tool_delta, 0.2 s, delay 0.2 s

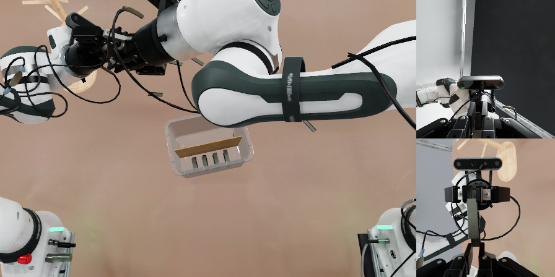R -193 577 380, -75 65 9, 65 76 -8, 13. L -195 583 458, 75 -66 -9, -65 -75 9, 13. Camera 1037, -1 93 36, 100 1 0

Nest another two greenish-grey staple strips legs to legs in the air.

R498499504500500500487 L500500500500500500487
